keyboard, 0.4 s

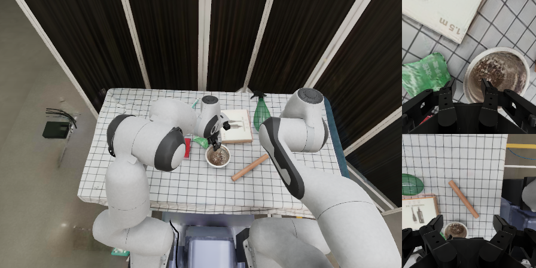R 310 826 414, 0 100 2, -4 2 -100, 85. L 76 1087 546, 8 98 -16, 50 -18 -85, 44. Camera 1150, 1 87 49, 100 -1 0

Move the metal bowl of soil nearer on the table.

L> x1
